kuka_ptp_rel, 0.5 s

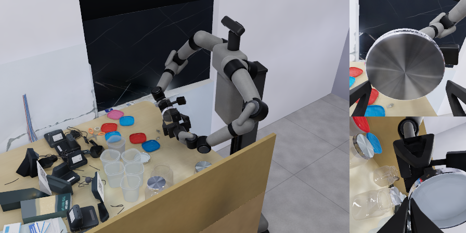R joints -24 46 -54 -107 -38 -44 0, 334 69 254, 1 100 -5, 36 4 93, 3. L joints -27 73 -60 -107 66 -31 -66, 342 96 272, -1 -100 8, -98 3 20, 89. Camera 846 1494 1302, -29 -77 -56, -94 35 0

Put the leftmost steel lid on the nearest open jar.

R: GRIP(0.0)
L: PTP_REL {A1 -1.40, A2 0.53, A3 0.07, A4 -1.56, A5 1.44, A6 0.87, A7 0.06}
L: GRIP(90.0)
